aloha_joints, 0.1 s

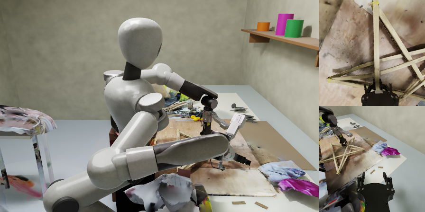R joints -70 31 82 -126 49 34 54, 254 -437 276, 75 31 -58, 38 -93 -1, 69. L joints -93 -3 134 -45 -58 39 -55, 516 50 61, 0 1 -100, -99 -11 0, 15. Camera -434 -1036 818, 46 82 -35, 87 -49 0
[-1.629, -0.046, 2.333, -0.783, -1.020, 0.678, -0.962, 0.22, -1.229, 0.539, 1.425, -2.202, 0.858, 0.593, 0.950, 1.00]

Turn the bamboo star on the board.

[-1.635, -0.103, 2.371, -0.769, -0.939, 0.518, -1.024, 0.00, -1.229, 0.539, 1.425, -2.202, 0.858, 0.593, 0.950, 1.00]
